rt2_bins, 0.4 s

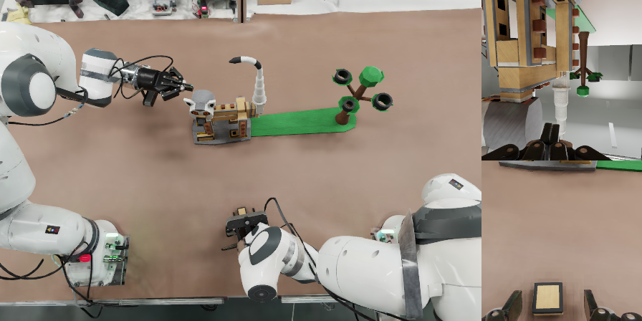R 80 12 24, 68 11 -73, 20 -98 3, 63. L 486 195 203, -22 -97 0, 97 -22 -1, 1. Camera -94 18 1032, 35 1 -94, -1 -100 -1

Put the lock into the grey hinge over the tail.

0 131 128 124 129 128 128 67 128 128 128 128 128 128 255
